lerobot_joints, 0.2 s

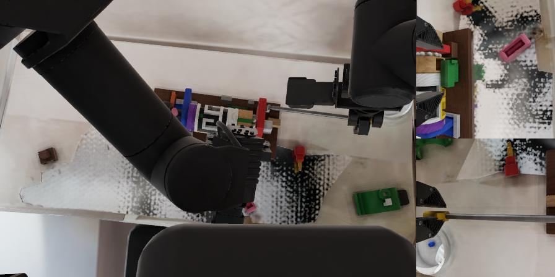R joints -114 -21 146 -112 -84 53 2, 368 -242 68, 3 -28 -96, 100 -4 5, 15. L joints 79 170 43 -133 -27 41 -59, 293 -4 89, 33 -3 -94, 6 100 -1, 64. Camera 135 36 855, 21 2 -98, 9 -100 0
{"right_j1.pos": -113.8, "right_j2.pos": -20.6, "right_j3.pos": 146.3, "right_j4.pos": -112.4, "right_j5.pos": -84.2, "right_j6.pos": 53.4, "right_j7.pos": 2.1, "right_grip.pos": 14, "left_j1.pos": 79.2, "left_j2.pos": 169.7, "left_j3.pos": 43.3, "left_j4.pos": -133.4, "left_j5.pos": -27.1, "left_j6.pos": 41.3, "left_j7.pos": -59.2, "left_grip.pos": 59}

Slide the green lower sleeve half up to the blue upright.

{"right_j1.pos": -113.8, "right_j2.pos": -20.6, "right_j3.pos": 146.3, "right_j4.pos": -112.4, "right_j5.pos": -84.2, "right_j6.pos": 53.4, "right_j7.pos": 2.1, "right_grip.pos": 0, "left_j1.pos": 83.2, "left_j2.pos": 169.5, "left_j3.pos": 41.9, "left_j4.pos": -132.5, "left_j5.pos": -33.8, "left_j6.pos": 43.3, "left_j7.pos": -62.7, "left_grip.pos": 59}
